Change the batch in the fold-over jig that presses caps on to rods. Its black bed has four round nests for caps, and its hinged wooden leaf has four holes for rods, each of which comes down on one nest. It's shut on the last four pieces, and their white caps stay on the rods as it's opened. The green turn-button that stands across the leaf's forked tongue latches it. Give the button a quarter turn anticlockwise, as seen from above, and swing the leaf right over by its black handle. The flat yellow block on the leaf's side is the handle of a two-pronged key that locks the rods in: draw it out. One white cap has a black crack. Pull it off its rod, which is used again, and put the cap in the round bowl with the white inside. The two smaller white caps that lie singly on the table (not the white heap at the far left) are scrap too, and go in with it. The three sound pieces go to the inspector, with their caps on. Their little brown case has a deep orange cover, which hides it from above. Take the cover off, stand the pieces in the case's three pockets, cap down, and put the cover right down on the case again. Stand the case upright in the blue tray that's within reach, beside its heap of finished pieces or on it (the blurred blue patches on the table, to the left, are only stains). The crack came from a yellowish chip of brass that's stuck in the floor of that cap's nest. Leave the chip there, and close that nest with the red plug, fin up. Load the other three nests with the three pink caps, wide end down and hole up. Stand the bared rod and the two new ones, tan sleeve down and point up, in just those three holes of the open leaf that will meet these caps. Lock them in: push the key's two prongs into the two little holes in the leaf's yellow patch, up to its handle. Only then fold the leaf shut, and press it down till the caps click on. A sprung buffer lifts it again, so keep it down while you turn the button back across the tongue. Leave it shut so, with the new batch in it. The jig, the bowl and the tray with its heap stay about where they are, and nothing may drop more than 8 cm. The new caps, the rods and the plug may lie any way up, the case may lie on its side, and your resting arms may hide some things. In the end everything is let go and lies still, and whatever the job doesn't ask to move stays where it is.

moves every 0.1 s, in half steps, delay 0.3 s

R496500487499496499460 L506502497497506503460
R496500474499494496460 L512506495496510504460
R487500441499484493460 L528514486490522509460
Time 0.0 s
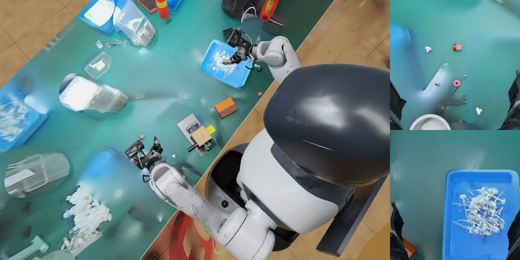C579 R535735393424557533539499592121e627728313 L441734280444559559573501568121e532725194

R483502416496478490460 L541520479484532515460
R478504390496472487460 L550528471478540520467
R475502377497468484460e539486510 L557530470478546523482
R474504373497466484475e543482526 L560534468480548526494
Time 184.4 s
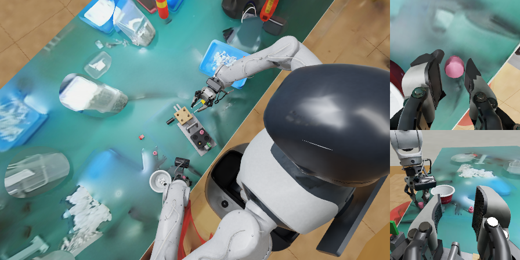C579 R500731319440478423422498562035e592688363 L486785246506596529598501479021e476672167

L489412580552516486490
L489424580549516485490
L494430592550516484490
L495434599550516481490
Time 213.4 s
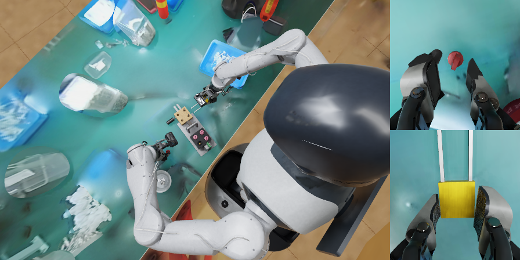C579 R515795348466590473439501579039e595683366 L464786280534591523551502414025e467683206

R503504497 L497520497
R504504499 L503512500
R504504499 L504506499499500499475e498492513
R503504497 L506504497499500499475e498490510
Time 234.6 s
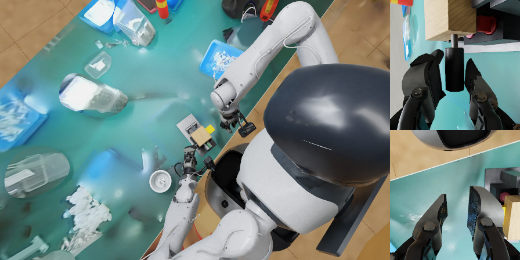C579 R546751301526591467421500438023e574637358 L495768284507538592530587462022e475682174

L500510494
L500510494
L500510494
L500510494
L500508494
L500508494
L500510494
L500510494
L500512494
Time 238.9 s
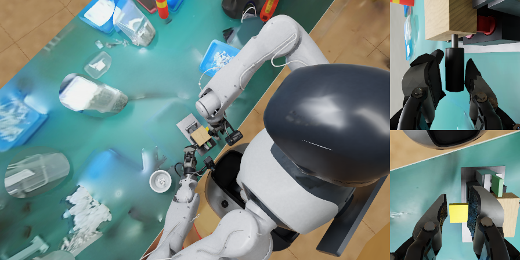C579 R530751291527591468422501437023e560637346 L496768284507537593530588463022e475683175

R492510494 L499514493
R499504501 L499514493
L499516493
L499516493
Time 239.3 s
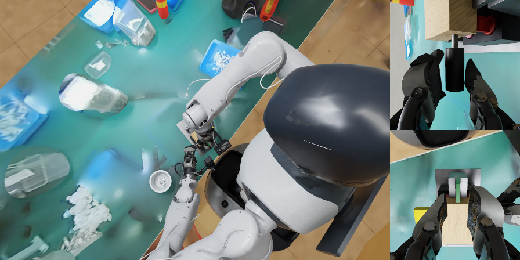C579 R521754284528591468423501436023e550641336 L496768284507537593530588463022e475683175

L499516493
L499516493
L499514493
L499514493
L499514493
R500504500 L499514493
R500510500 L499516493
R503520500 L499516493
R503526500e488506484 L499516493
R501522501e490504482 L499516493
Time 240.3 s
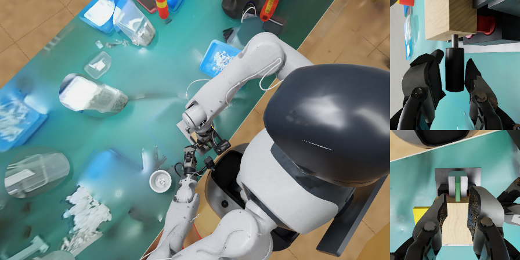C579 R520755284528591468423501436023e550641334 L496768284507537593530588463022e475683175

R501516501 L499516493
R500514500 L499514493
R501516499 L499514493
R501516501 L499514493
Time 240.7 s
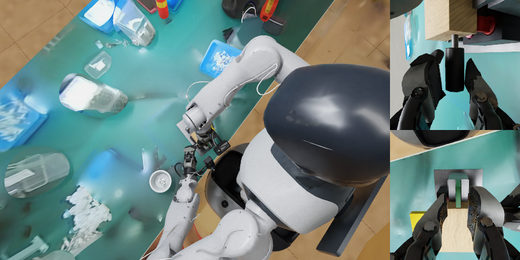C579 R521759284528591468423501436023e548642333 L496768284507537593530588463022e475683175

R501512501 L499514493
R500510500 L499514493
R499510501 L499516493
R499506501500500500484 L499516493
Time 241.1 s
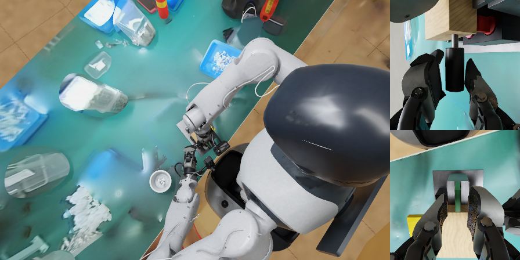C579 R521762283528591468423501436023e548644332 L496768284507537593530588463022e475683175

R501504501500500500484 L499516493
R501502501500500500492 L499516493
L499516493
L499514493
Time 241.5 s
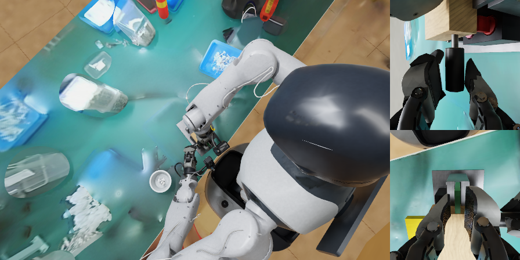C579 R521763284528591468423501436011e547645332 L496768284507537593530588463022e475683175

L499514493
R500502500500506500506 L499514493
R500500500500512500500 L499514493
R500500500501524501500 L499516493
R500502500501534501500 L499516493
R500500500500536500500 L499516493
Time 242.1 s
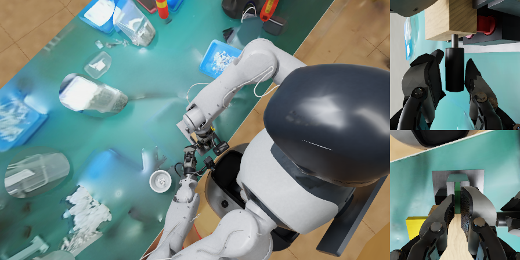C579 R521763283527590467421501439006e548645333 L496768284507537593530588463022e475683175

R500500500500536500500 L499516493
R500500500500536500500 L499516493
R500500500500536500500 L499514493
R500500500500538500500 L499514493
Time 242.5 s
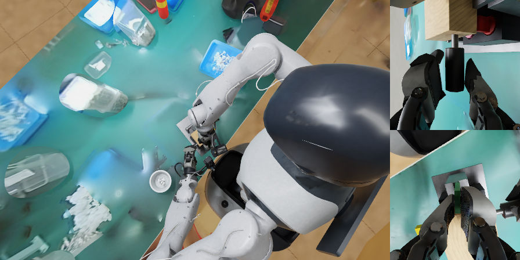C579 R520763283518591462408502460006e550644337 L496768284507537593530588463022e475683175

R500500500501538501500 L499514493
R500500500501536501500e520506528 L499514493
R499500499499536501500e520510531 L499514493
R500500497497536500500 L499516493
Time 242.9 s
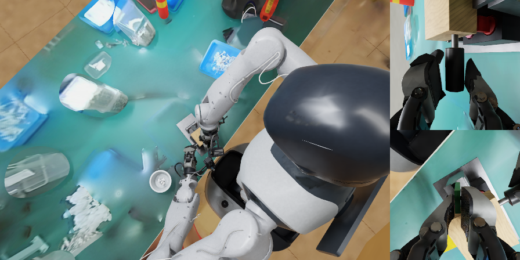C579 R520763282507591459401502487006e553643341 L496768284507537593530588463022e475683175

R501500499500536500500 L499516493
R499500499500536500500 L499516493
R499500499500536500500 L499516493
R499500499500538500500e519520526 L499516493
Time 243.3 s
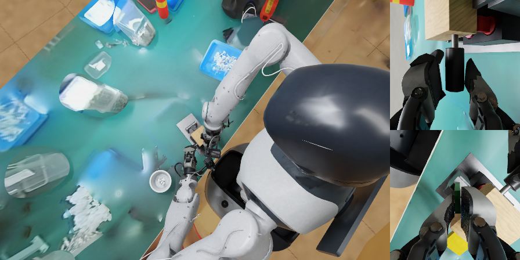C579 R519763281496591458401501514006e557643345 L496768284507537593530588463022e475683175

R499500499500538500500e520524528 L499516493
R500500497499538501500 L499514493
R499500499499538501500 L499514493
R499500499497536500500 L499514493
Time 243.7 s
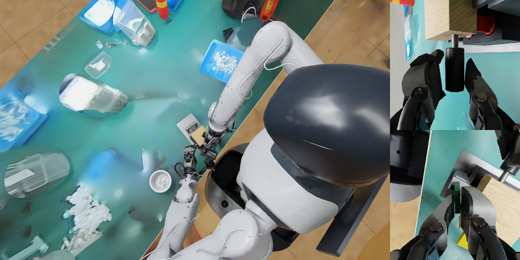C579 R518763281485591462408501540006e559645349 L496768284507537593530588463022e475683175

R499500499500536500500 L499514493
R499500499500534500500 L499514493
R500500497499530501500e511530515 L499514493
R500500497499518501500e511524512 L499516493
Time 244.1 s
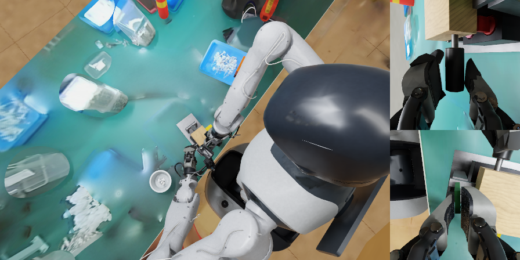C579 R517763281474591467423501564006e562649352 L496768284507537593530588463022e475683175

R500500497499508499500 L499516493
L499516493
L499516493
L499516493
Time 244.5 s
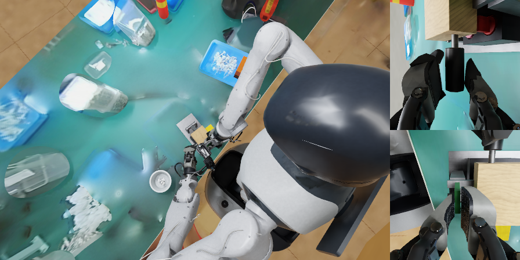C579 R517763281468591472435501576006e563653354 L496768284507537593530588463022e475683175

L499516493
L499514493
L499514493
L499514493
L499514493
R500500500500500500514 L499506493494500500515
R500500500500500500514 L500498494494498500515
R500492500500500500510 L499494487497498500510
R500484500 L498490486
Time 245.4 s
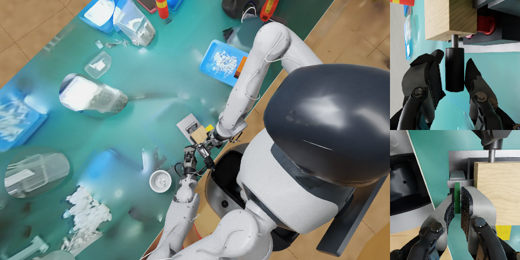C579 R517763281469591472436501577008e563653354 L496768284507538592530587462023e475683174

R507466507 L488482465
R512452516 L483472448
R529448538 L462460432
R545450559 L448450425
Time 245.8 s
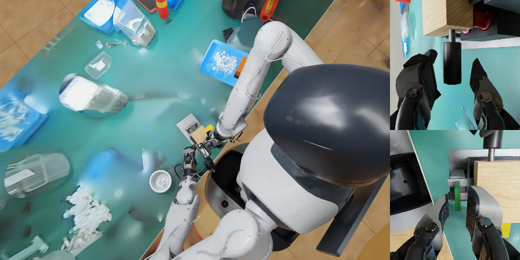C579 R517761282469591473436501577019e565652355 L495767281506539592531587461035e476680172

R564460582e615464555 L444456435
R573464596e642472555 L452462449
R576468596 L470474473
R572468594 L482486489
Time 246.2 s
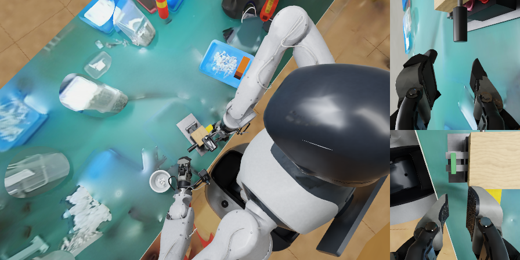C579 R525752290469591472435501576020e577643361 L488760267507540591531586460035e479669162

R556474576 L496492498
R539478561e616504503 L496494501
R521486532e569510502 L497496503
R502492509 L497496503
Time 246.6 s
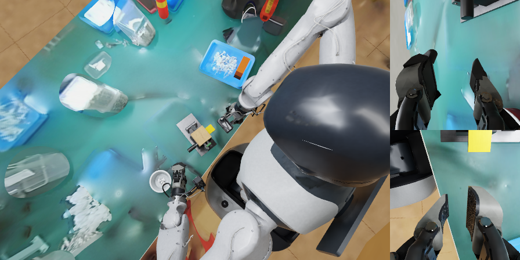C579 R540747308470591472435502576020e603638369 L483756262506540591531586460035e481663158

L499496501
L499496501
L497496503
L497496503
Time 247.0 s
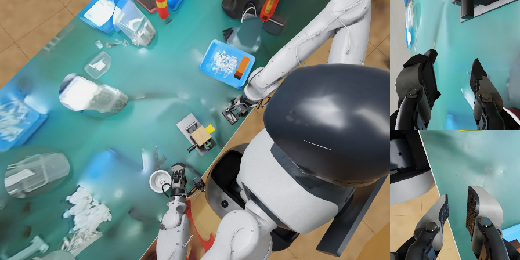C579 R544745314469591473436501577020e616638369 L483756262506540592531586460035e481663158

L499496501
L500496503
L499496501
L497496503
L497496503
L497496503
L497496503
L499496501
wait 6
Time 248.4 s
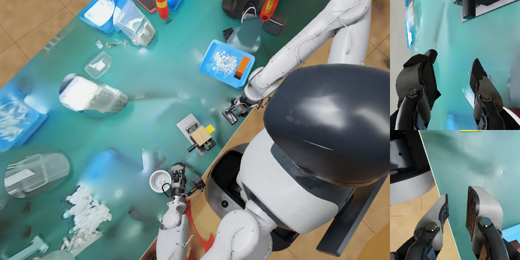C579 R544745314469591473436501577020e616638369 L483756262506540592531587461035e481663158

hold
hold
hold
hold
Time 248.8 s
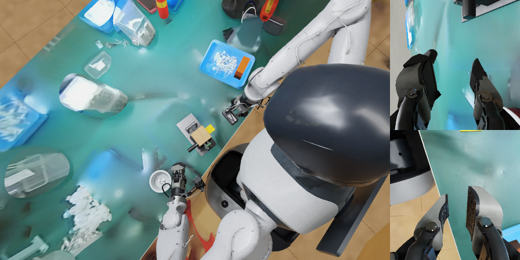C579 R544745314469591473436501577020e616638369 L483756262506540592531587461035e481663158

hold
hold
hold
hold
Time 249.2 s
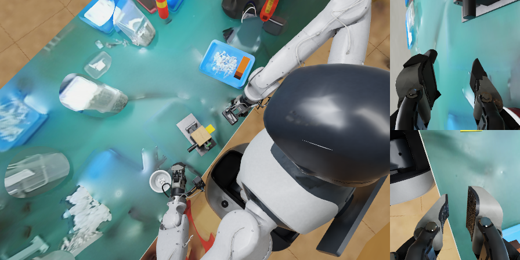C579 R544745314469591473436501577020e616638369 L483755262506539592531587461035e481663158

done
